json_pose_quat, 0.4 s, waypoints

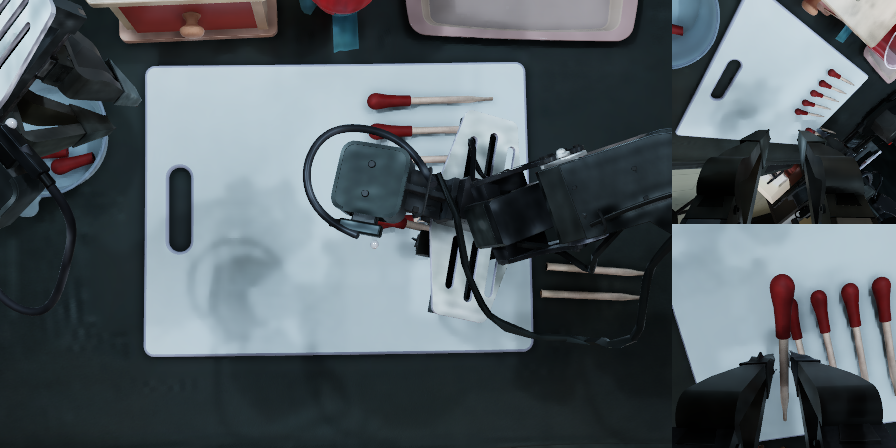R -91 -97 74, -2 25 -97, 97 -23 -8, 5. L -8 142 179, -13 -58 -81, 57 -71 42, 23. Camera -129 -5 714, 7 -2 -100, -2 -100 2
{"right": {"position": [-0.091, -0.097, 0.074], "rotation": [0.104, -0.781, -0.612, -0.068], "gripper": 0.005}, "left": {"position": [-0.008, 0.142, 0.179], "rotation": [0.272, 0.912, 0.268, -0.151], "gripper": 0.023}}

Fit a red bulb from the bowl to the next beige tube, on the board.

{"right": {"position": [-0.107, -0.109, 0.036], "rotation": [0.032, -0.707, -0.706, -0.023], "gripper": 0.000}, "left": {"position": [0.020, 0.219, 0.144], "rotation": [0.114, 0.844, 0.513, -0.111], "gripper": 0.024}}
